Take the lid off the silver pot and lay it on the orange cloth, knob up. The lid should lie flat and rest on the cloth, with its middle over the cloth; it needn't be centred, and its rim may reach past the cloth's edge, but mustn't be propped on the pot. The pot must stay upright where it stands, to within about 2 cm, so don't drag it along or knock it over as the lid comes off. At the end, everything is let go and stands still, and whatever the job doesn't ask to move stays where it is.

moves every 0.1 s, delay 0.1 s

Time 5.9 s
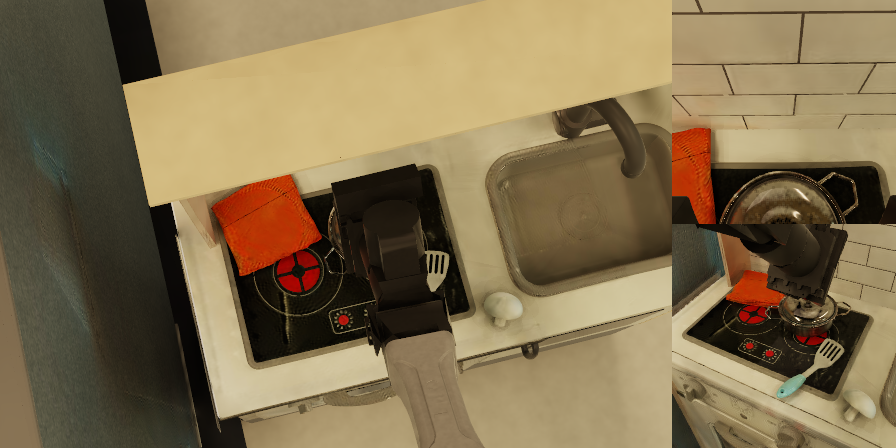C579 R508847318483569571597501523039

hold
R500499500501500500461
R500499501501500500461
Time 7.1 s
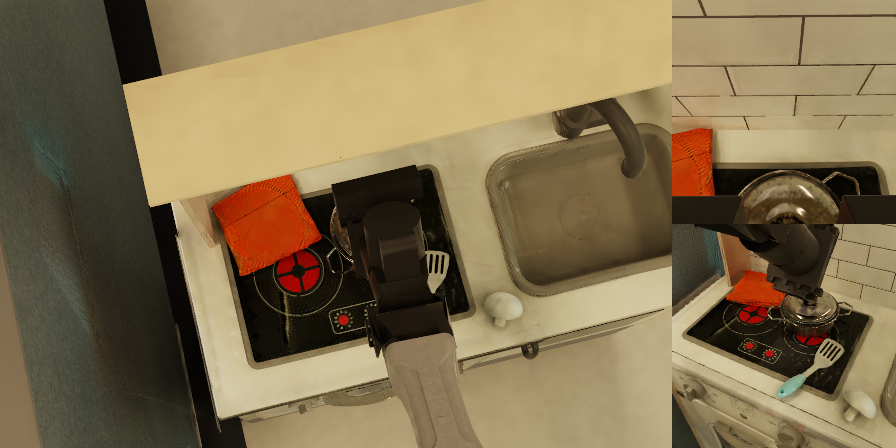C579 R508844319482566573597501523013

R498476504506500501490
R499486503503500501490
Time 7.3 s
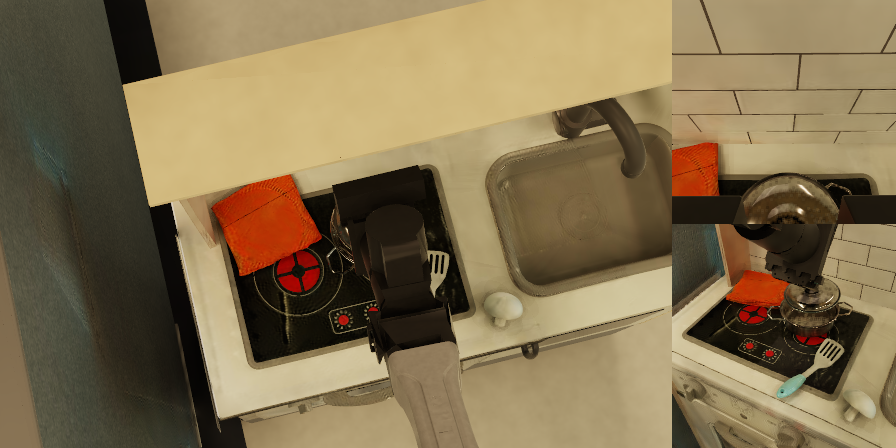C579 R508840319482564575597500523013

R499488503
R499488503
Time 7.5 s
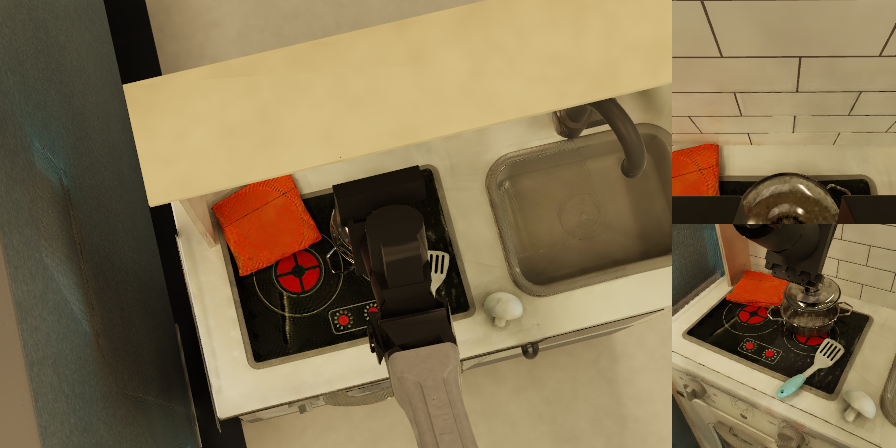C579 R508840319482564575597500523013

R499489503
R499488503
R499489504
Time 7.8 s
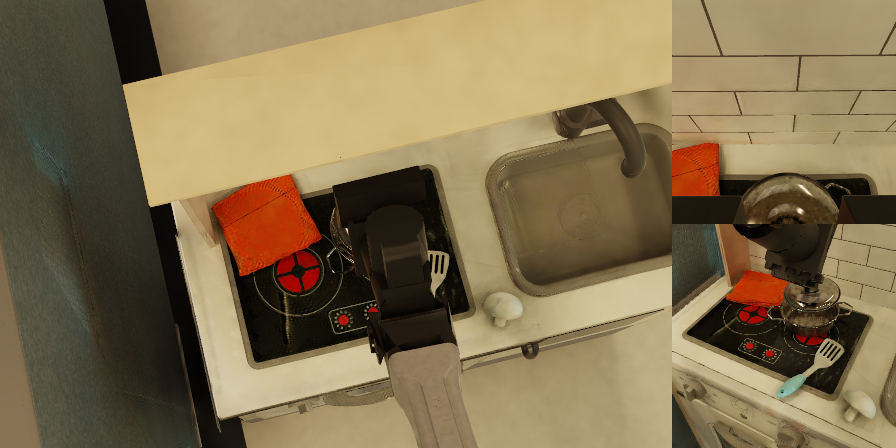C579 R508840319482564575597500523013

R499491503
R499494503
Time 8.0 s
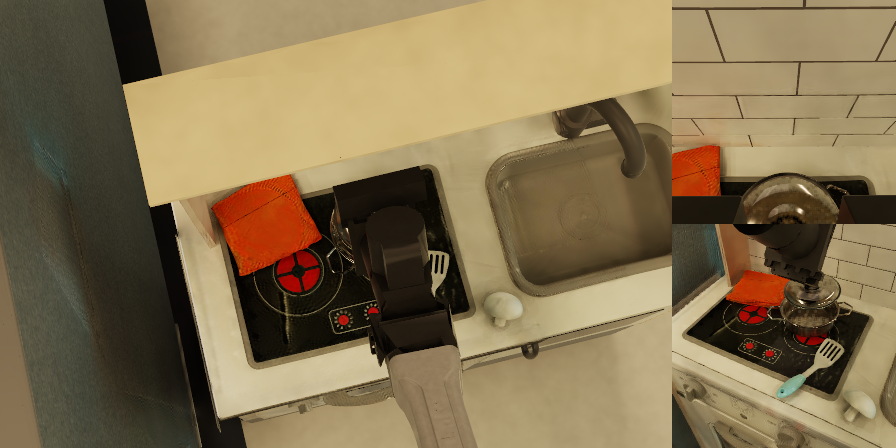C579 R508839319482563575597500523013

R500495503
R500496503
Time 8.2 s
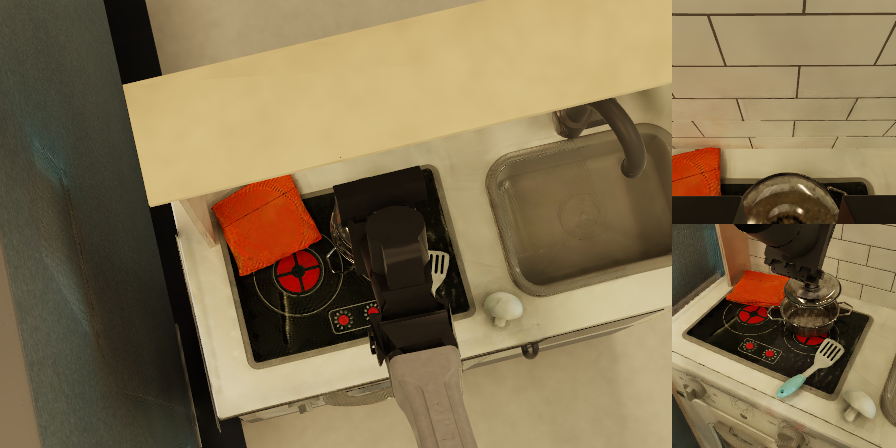C579 R508838319482563576597500523013

R500498502
hold
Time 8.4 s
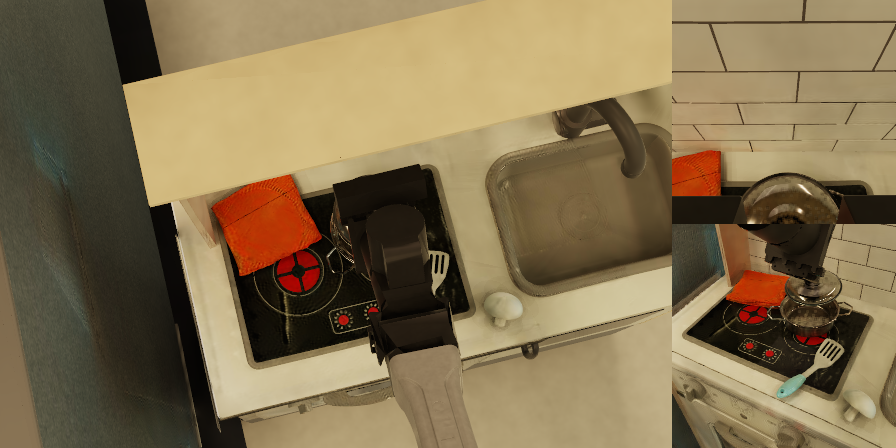C579 R508837320482562576597500523013

hold
hold
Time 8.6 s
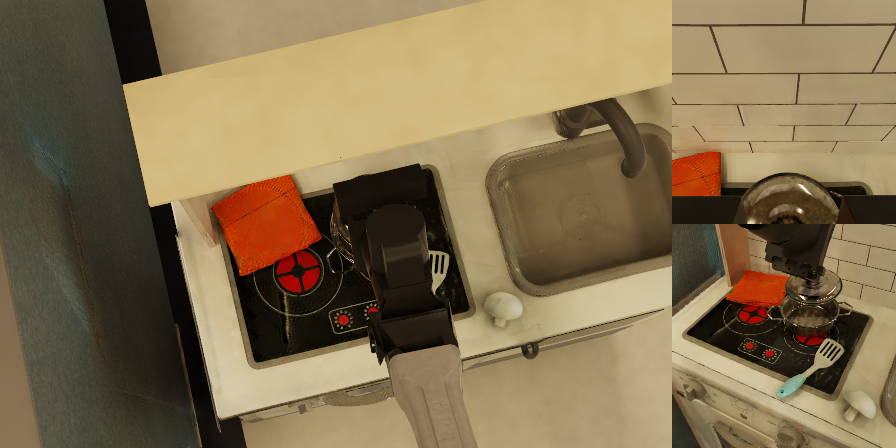C579 R508837320482562576597500523013

R489501501
R478501502
R465501504501500500490
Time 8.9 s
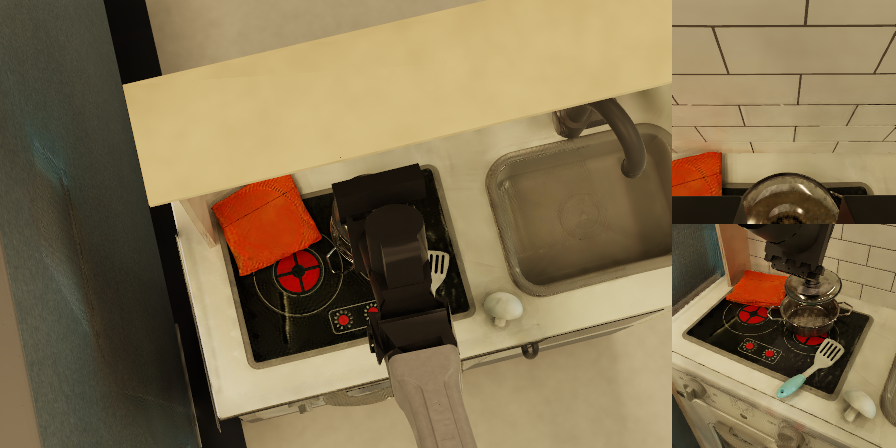C579 R505836320481561577597500524013

R459505505
R469511504
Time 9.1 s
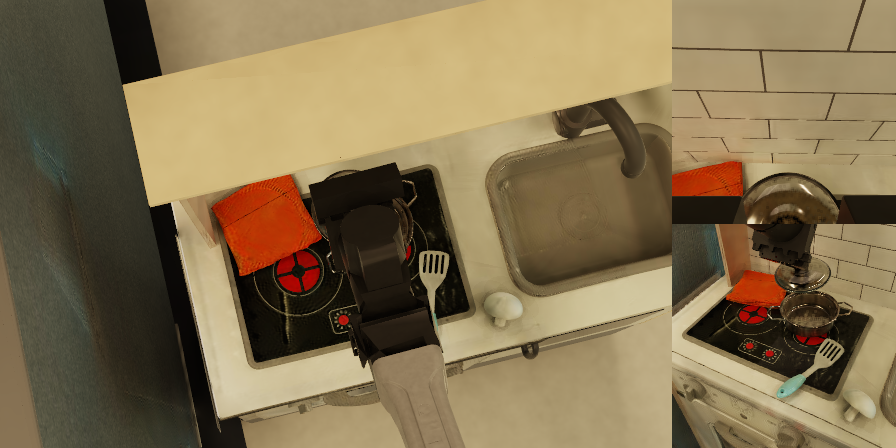C579 R497834321479559578596500527013

R471517505498504500490
R471518505498504500490
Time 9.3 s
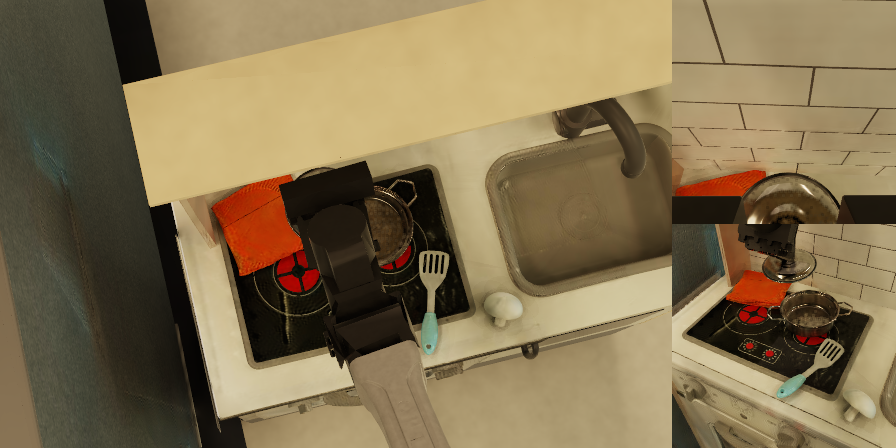C579 R492834321479559578596500527013

R470518506498504500490
R473520504497503499490
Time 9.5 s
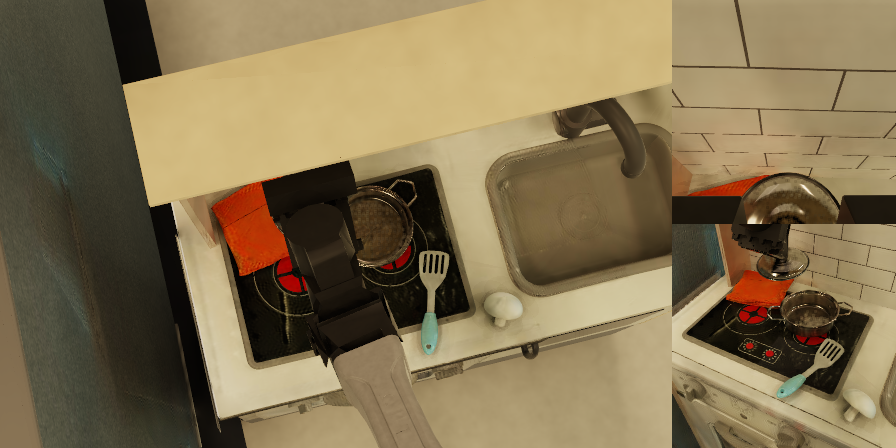C579 R486836322479560577596500527013

R480521504497504499490
R485522503497504499490
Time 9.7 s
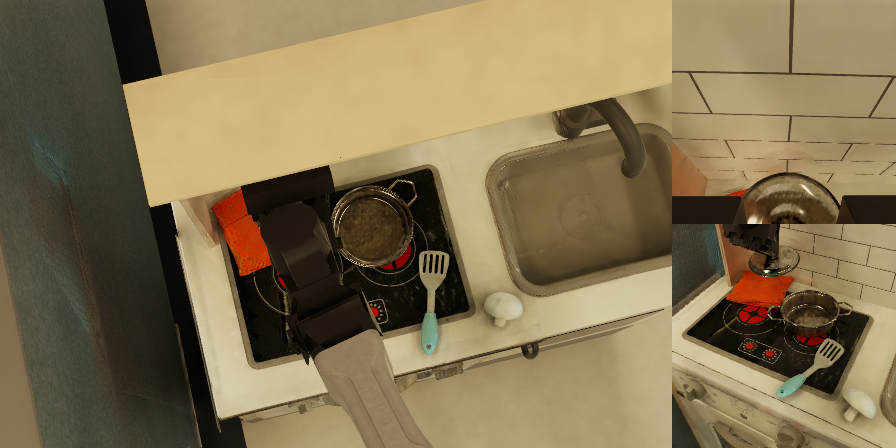C579 R482837322479560577597500526013

R488522502496503499490
R491519501497503499490
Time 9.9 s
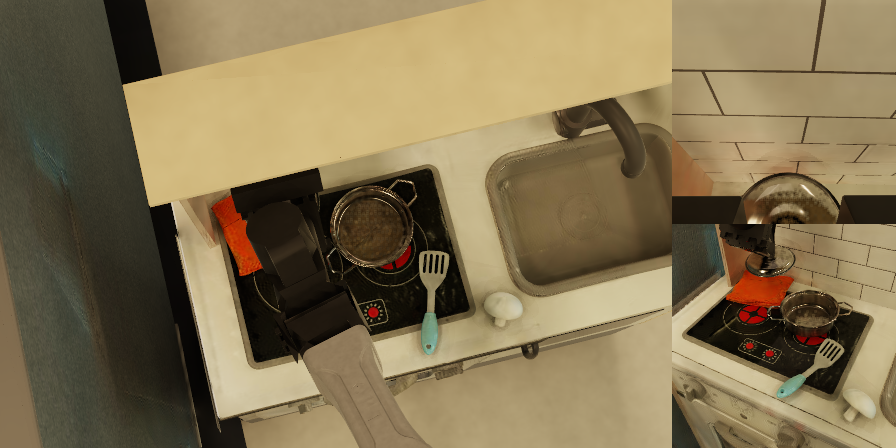C579 R480838322480560577597500525013

R493519501497502499490
R496521499496502498490
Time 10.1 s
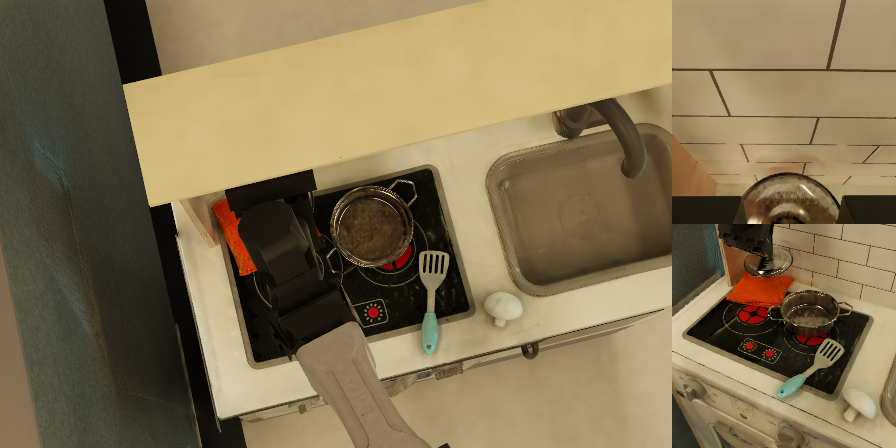C579 R479839323480560577597500524013

R496523499495501498490
R497524499495501498490
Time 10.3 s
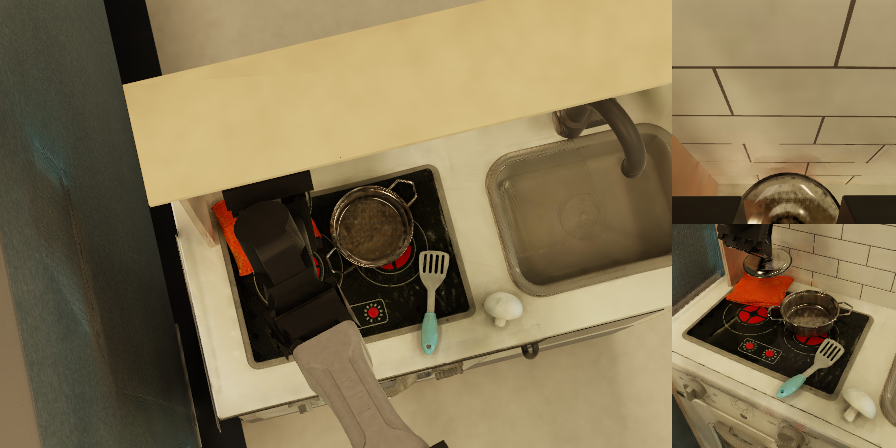C579 R479840323481561577597500524013

R496524498495501498490
R497523497495501498490
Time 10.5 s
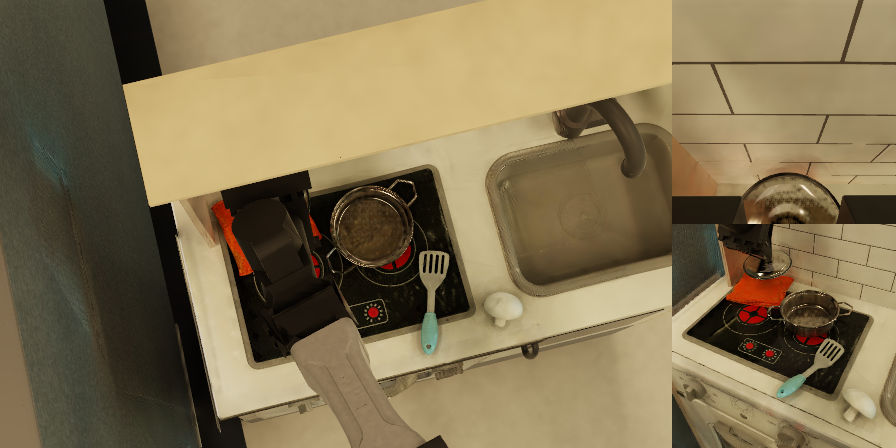C579 R478841323481562576597500524013

R498520497496501498490
R499517498497501499490
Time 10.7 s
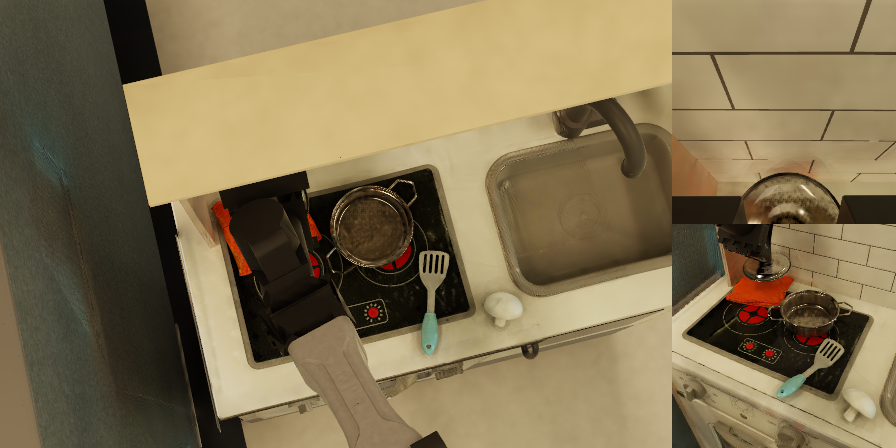C579 R478842323481562576597500524013

R500516498497501499490
R500517498497501499490
R500517498497501498490
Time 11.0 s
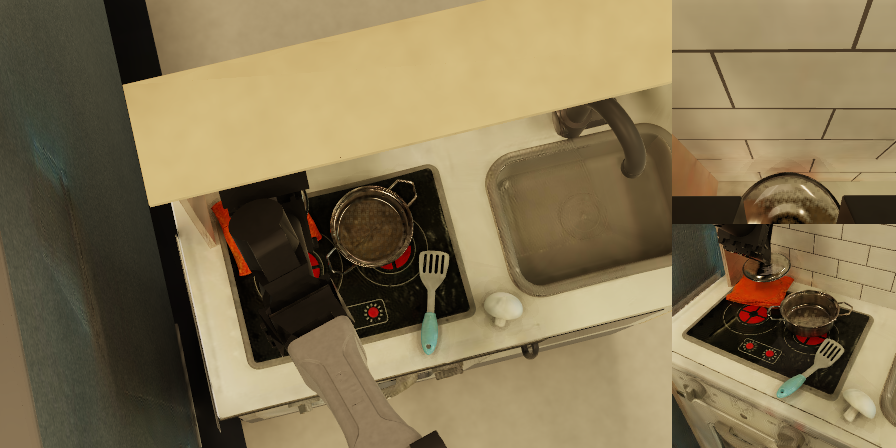C579 R478842323481563576597500524013

R500514498497500499490
R499508499
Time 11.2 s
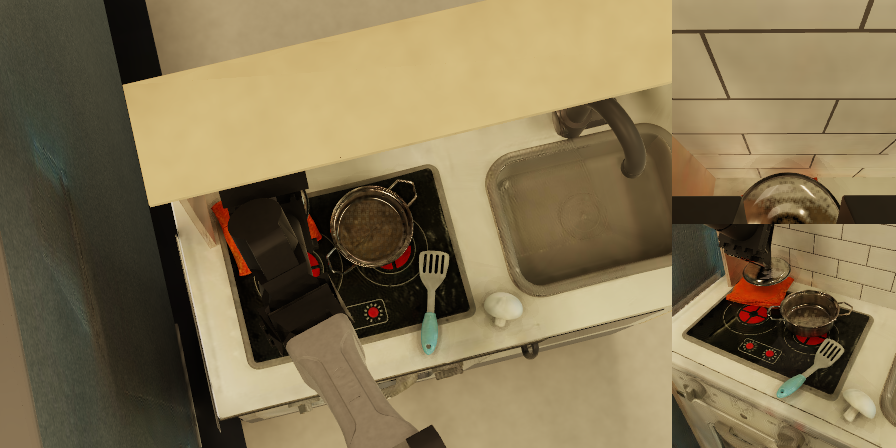C579 R478845322482564574597500523013

R499503499
hold
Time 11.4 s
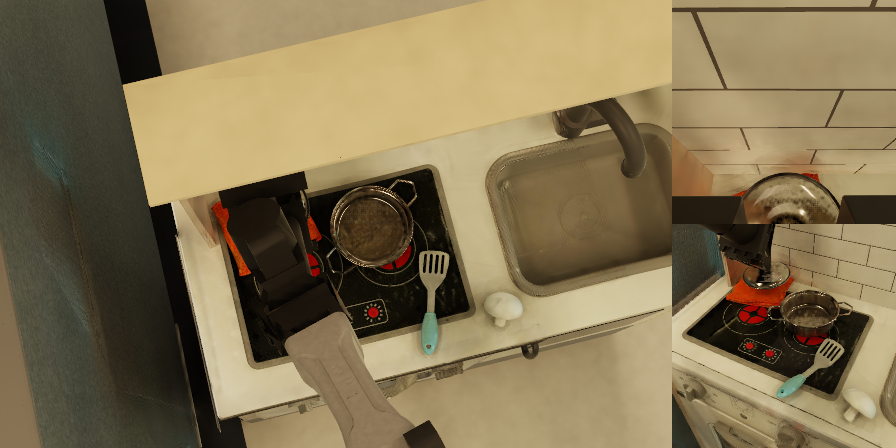C579 R478846322482565574597500523013

hold
R499508499498500499490
R500515498496500499490
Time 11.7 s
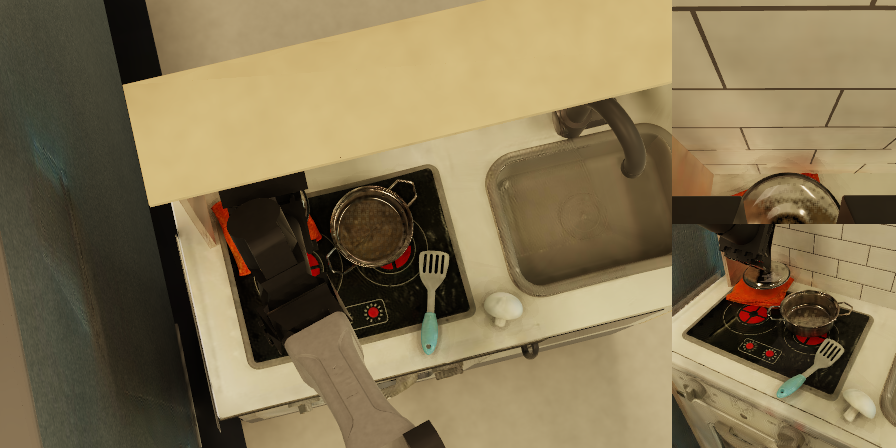C579 R478846322483565574597500523013

R500517499496500499490
R500515499496500499490
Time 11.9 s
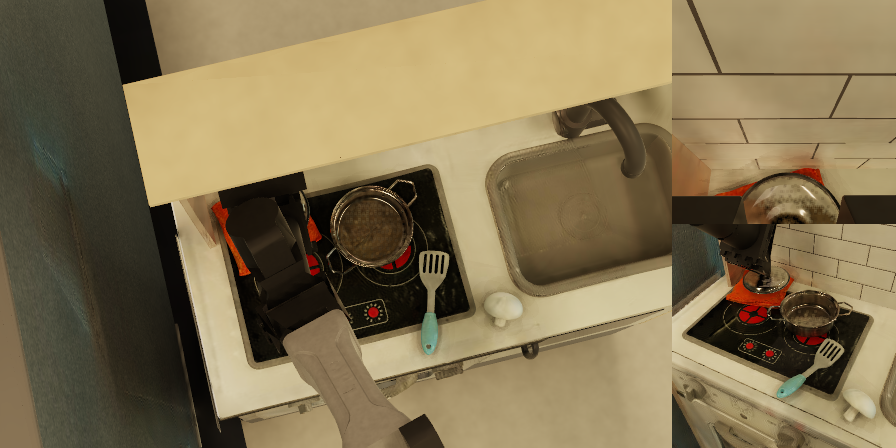C579 R478850322483567572597499523013

R499508500
R499504501
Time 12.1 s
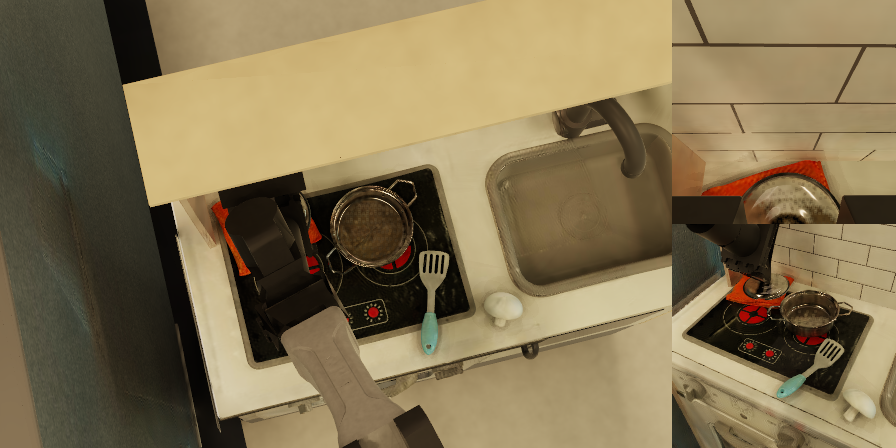C579 R478852321484569571597499523013

R499501501499499501518
R499501501499499501518
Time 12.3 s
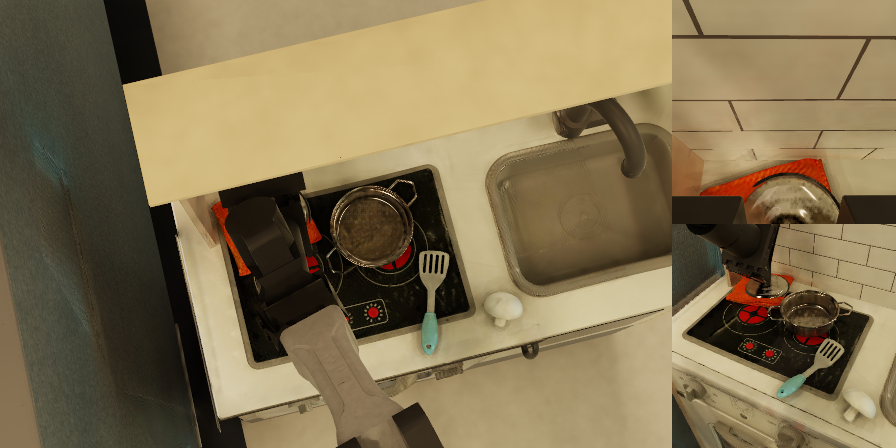C579 R478852321484569571597499523014

R499500501499499501517
hold
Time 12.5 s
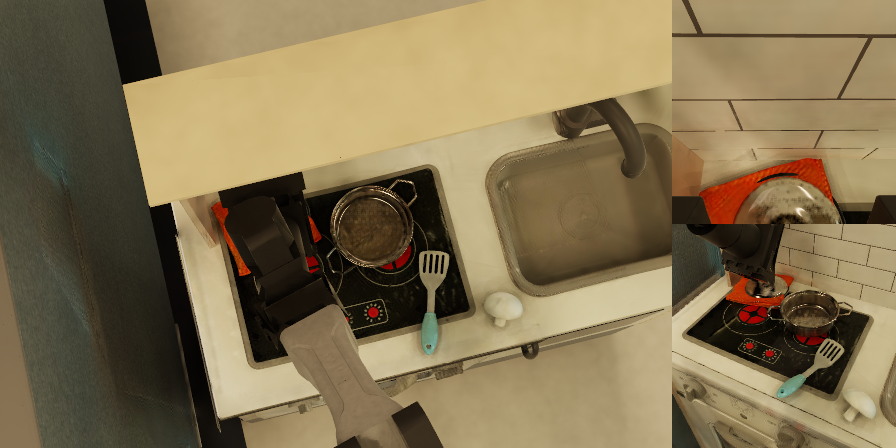C579 R478853322484569571597499523033

hold
hold
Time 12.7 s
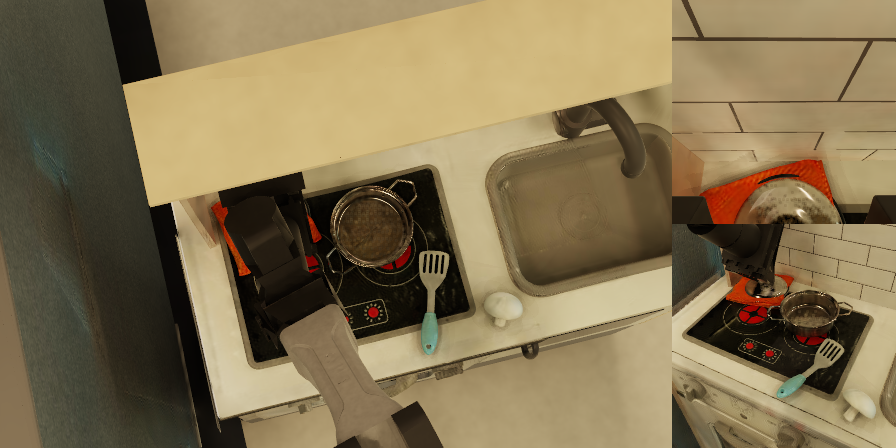C579 R478852322484568571597499523031

hold
hold
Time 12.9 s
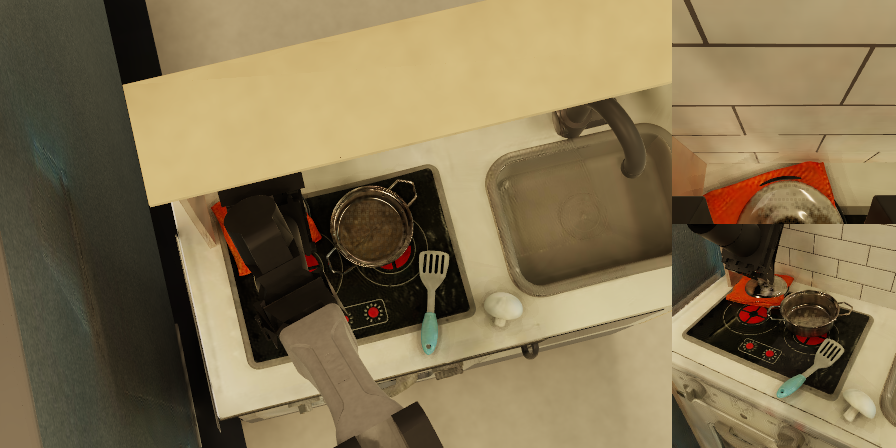C579 R477852322483569571597500523031

R500493500502500500506
R500485502504500500506
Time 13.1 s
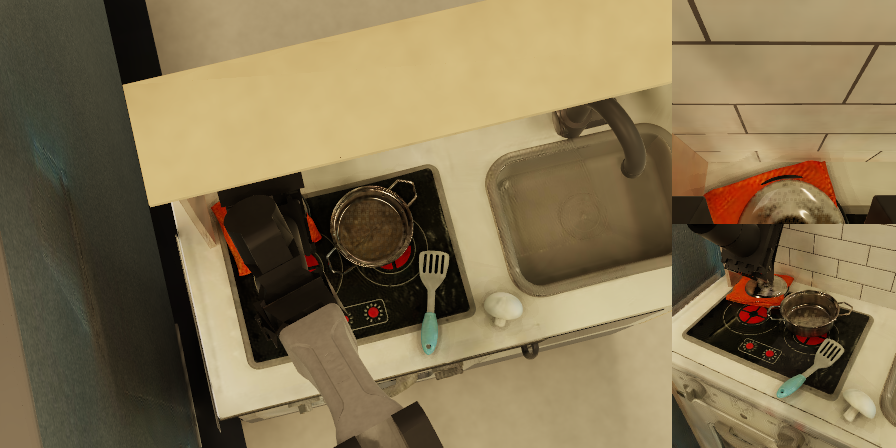C579 R477852322483569571597500524032

R501477501505500501508
R501469501507500501500
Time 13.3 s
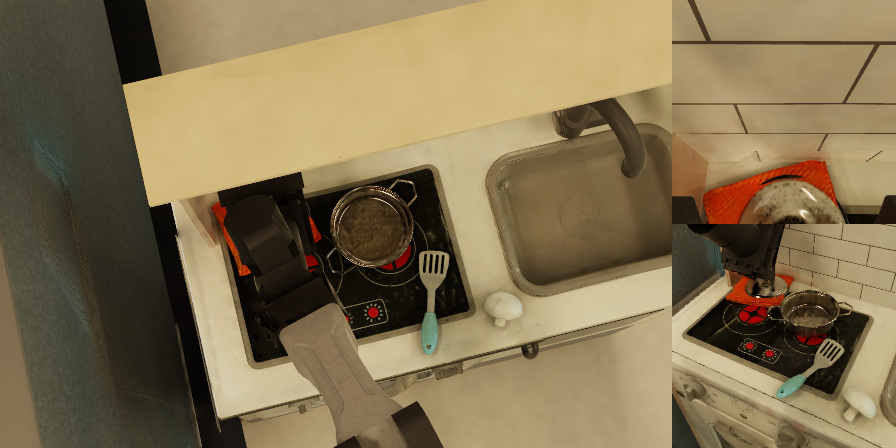C579 R477852322483569571597500524037

R503460492507500501507
R506454484508501501505
